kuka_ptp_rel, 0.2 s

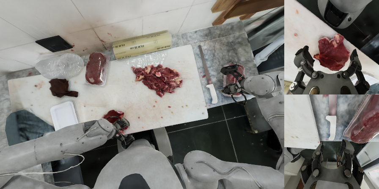R joints -57 26 52 -96 19 -8 76, 264 -577 107, 0 0 -100, 0 -100 0, 54. L joints 142 58 -142 -132 35 -43 -25, 185 81 42, -21 -15 -97, -55 83 -1, 121. Camera 311 -92 782, 7 -2 -100, -25 -97 0

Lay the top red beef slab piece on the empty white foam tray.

R: GRIP(55.8)
L: PTP_REL {A1 -0.91, A2 0.85, A3 0.97, A4 -0.19, A5 0.15, A6 1.10, A7 1.10}
